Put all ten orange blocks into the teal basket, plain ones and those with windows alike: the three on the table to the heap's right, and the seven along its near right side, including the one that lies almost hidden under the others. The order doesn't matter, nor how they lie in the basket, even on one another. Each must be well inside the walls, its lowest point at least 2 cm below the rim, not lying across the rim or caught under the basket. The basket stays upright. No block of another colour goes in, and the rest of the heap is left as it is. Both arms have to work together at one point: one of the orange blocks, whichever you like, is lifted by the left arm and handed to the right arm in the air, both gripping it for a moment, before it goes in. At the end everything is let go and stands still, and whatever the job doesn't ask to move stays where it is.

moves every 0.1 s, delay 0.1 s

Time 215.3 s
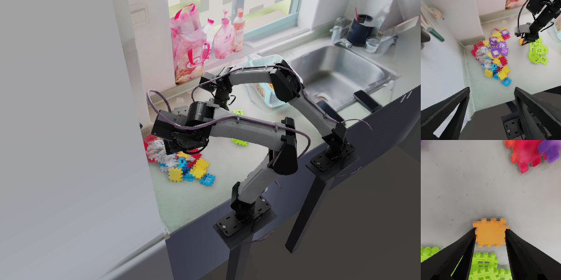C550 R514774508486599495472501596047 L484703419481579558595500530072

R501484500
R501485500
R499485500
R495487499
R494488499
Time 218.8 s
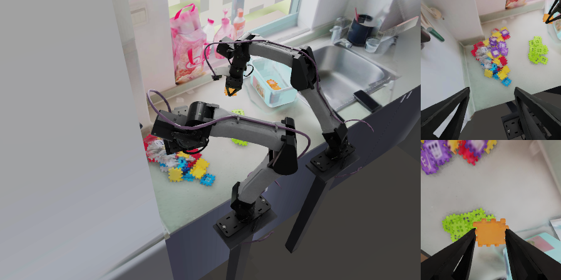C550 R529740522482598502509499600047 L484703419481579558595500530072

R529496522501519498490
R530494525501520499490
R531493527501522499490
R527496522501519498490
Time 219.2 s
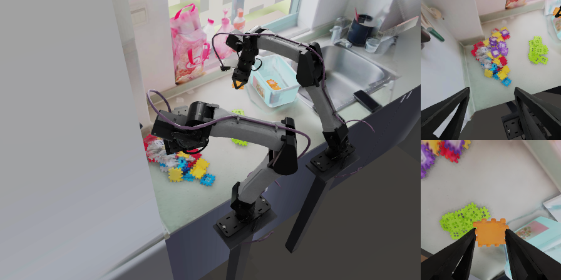C550 R537737529482598505527500596047 L484703419481579558595500530072

R530495525501521499490
R532494525500522499490
R528497521500519498490
R532496525500520498490
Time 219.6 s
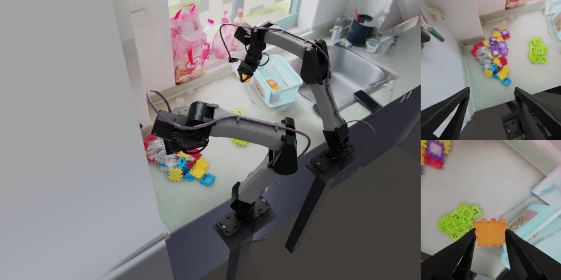C550 R544733536481598509544500590047 L484703419481579558595500530072

R533495526501521499490
R528495522501519499490
R531493526502520499490
R533494527502521499490
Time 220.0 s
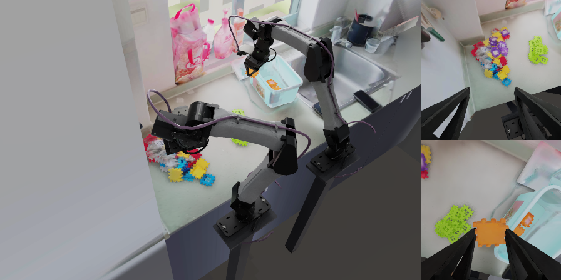C550 R552732544482598512559501581047 L484703419481579558595500530072

R529496524501519499490
R533497527502520499490
R534497529502521500490
R530499526501519499490
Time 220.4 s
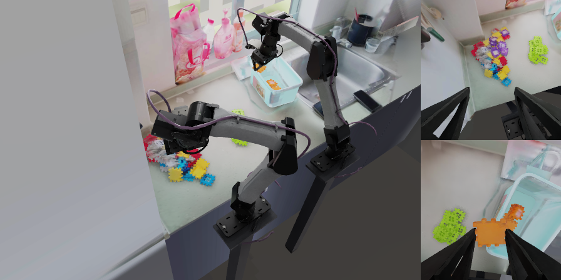C550 R561730551484597515572501569047 L484703419481579558595500530072

R532502529502520499490
R533508530502520499490
R533516529500519499490
R531529528500517498490
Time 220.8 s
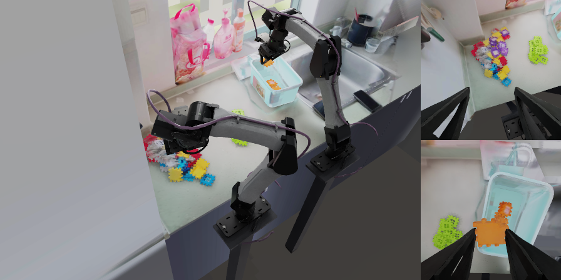C550 R570728558484597520583502556047 L484703419481579558595500530072

R526542525499515498490
R522552522498513497490
R515557518499510497490
R509559516501507498490
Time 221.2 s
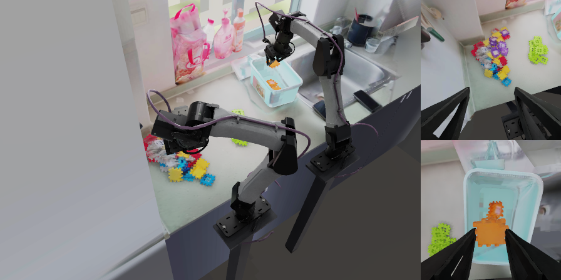C550 R577735564486597521589503545047 L484703419481579558595500530072

R506561513501505498490
R504548512501504498490
R503539514502504498490
R504538512502504498490
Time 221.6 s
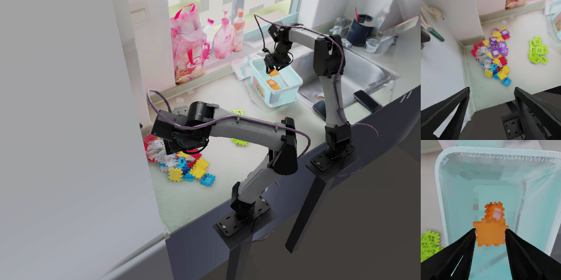C550 R578747565487597521590503543047 L484703419481579558595500530072

R506542507500504497490
R507543505498504497490
R506537506499504497490
R507534506499504497490
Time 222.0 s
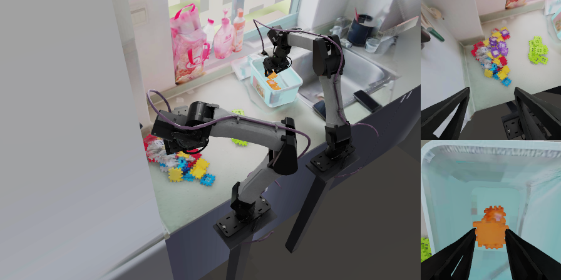C550 R578753566486596523590503543047 L484703419481579558595500530072

R507533503498504496490
R508533503498503496490
R508534502497503496490
R509534501497503496490
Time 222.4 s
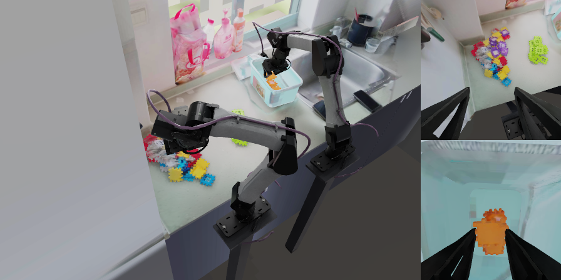C550 R577756567485596524590503543047 L484703419481579558595500530072

R509531501497503496490
R509528500497503496490
R509525500497503496490
R509525500497503496490
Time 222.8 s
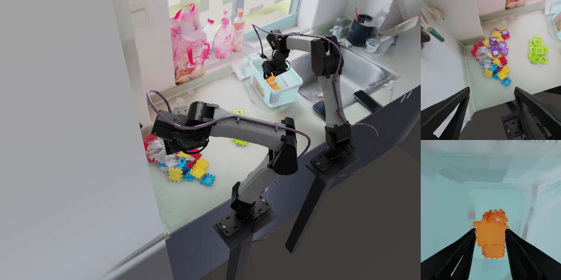C550 R577758567486596524590503543047 L484703419481579558595500530072

R509522499497503496490
R506514499498503497490
R502503501
R500498501
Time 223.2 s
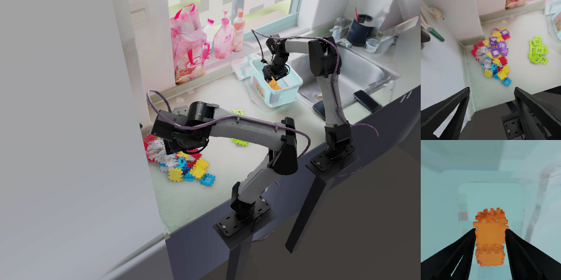C550 R579764567489597521591501541047 L484703419481579558595500530072

hold
hold
hold
hold
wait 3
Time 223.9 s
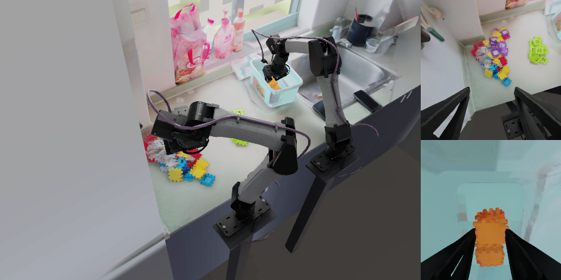C550 R580764567490597522592500540047 L484703419481579558595500530072

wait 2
R499499500500499501521
R499499500500499501521
R499499500500499501519
hold
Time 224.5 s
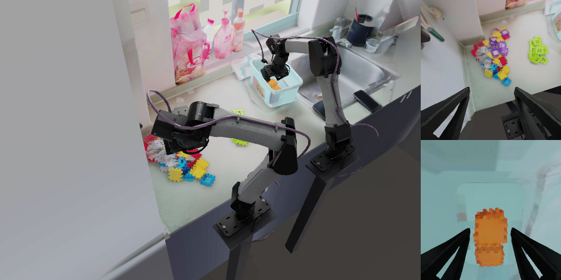C550 R580764567490597522592500540066 L484703419481579558595500530072

hold
hold
R499477500
R499454500
R499433501
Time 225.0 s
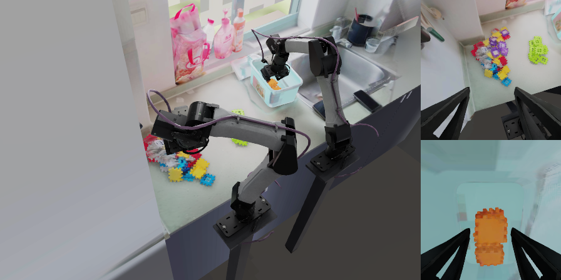C550 R580763567491597522592500540067 L484703419481579558595500530072

R500421499
R503419492
R505420487
R506445484496500498500
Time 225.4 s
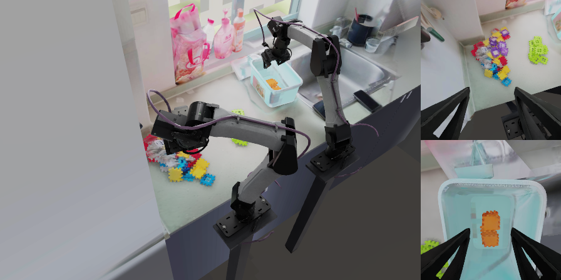C550 R578741572488596526592500540067 L484703419481579558595500530072

R507475482494500498500
R508507480490500496500
R506513484491500497500
R503509490494500498500
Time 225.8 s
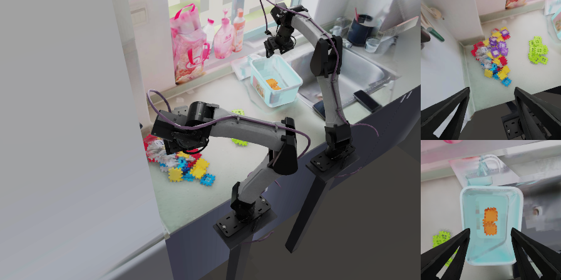C550 R579728570488596527592500540067 L484703419481579558595500530072

R502508493496500498500
R502507495497500499500
R501506497
R500503499
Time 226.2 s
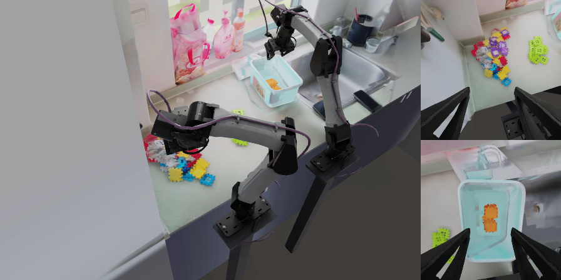C550 R580730568490597523592500540067 L484703419481579558595500530072

hold
hold
hold
hold
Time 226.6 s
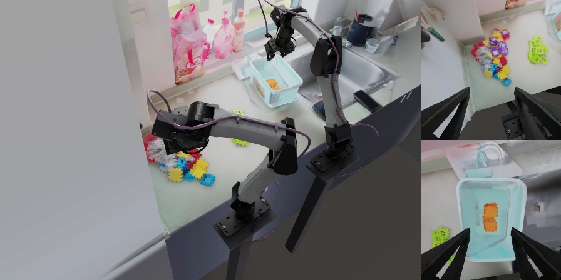C550 R580730567490597522592500540067 L484703419481579558595500530072

hold
hold
hold
hold
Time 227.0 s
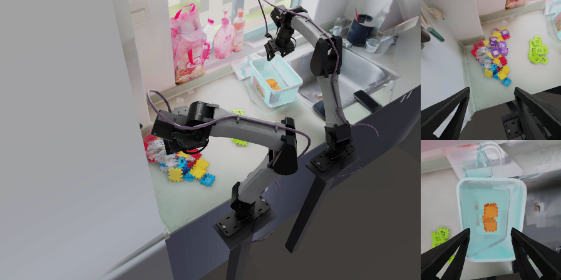C550 R580730567490597522592500540067 L484703419481579558595500530072

hold
hold
hold
hold
